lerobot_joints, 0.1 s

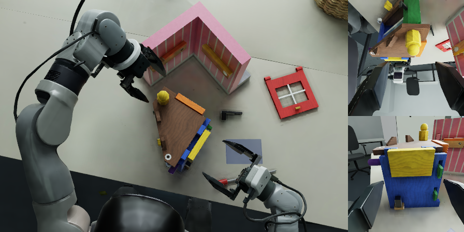R joints 12 -40 -1 -12 41 -8 65, 209 -101 117, 38 93 1, 93 -38 -2, 79. L joints -123 44 -130 43 96 11 90, 317 60 216, -20 -53 -82, 94 -35 0, 60. Camera 77 -32 936, 25 5 -97, 20 -98 0
{"right_j1.pos": 11.8, "right_j2.pos": -39.8, "right_j3.pos": -0.8, "right_j4.pos": -11.5, "right_j5.pos": 40.6, "right_j6.pos": -8.4, "right_j7.pos": 65.4, "right_grip.pos": 95, "left_j1.pos": -123.0, "left_j2.pos": 43.9, "left_j3.pos": -130.1, "left_j4.pos": 42.8, "left_j5.pos": 96.2, "left_j6.pos": 10.8, "left_j7.pos": 90.1, "left_grip.pos": 72}

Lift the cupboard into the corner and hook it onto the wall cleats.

{"right_j1.pos": 12.0, "right_j2.pos": -40.2, "right_j3.pos": -1.4, "right_j4.pos": -11.3, "right_j5.pos": 41.0, "right_j6.pos": -8.5, "right_j7.pos": 65.9, "right_grip.pos": 96, "left_j1.pos": -123.0, "left_j2.pos": 43.9, "left_j3.pos": -130.1, "left_j4.pos": 42.8, "left_j5.pos": 96.2, "left_j6.pos": 10.8, "left_j7.pos": 90.1, "left_grip.pos": 74}
